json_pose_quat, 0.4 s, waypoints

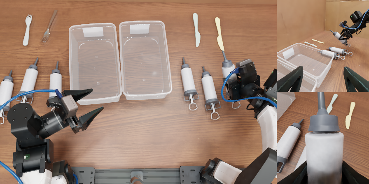R 334 -332 127, 71 23 -67, 38 -92 8, 43. L 209 131 259, 52 -85 -9, -85 -53 1, 60. Camera 22 35 892, 32 -4 -95, -1 -100 4
{"right": {"position": [0.334, -0.332, 0.127], "rotation": [0.042, -0.893, -0.194, -0.404], "gripper": 0.043}, "left": {"position": [0.209, 0.131, 0.259], "rotation": [0.331, 0.647, -0.355, 0.587], "gripper": 0.060}}

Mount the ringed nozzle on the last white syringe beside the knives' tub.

{"right": {"position": [0.334, -0.401, 0.078], "rotation": [0.034, -0.966, -0.102, -0.235], "gripper": 0.036}, "left": {"rotation": [0.331, 0.648, -0.355, 0.587]}}
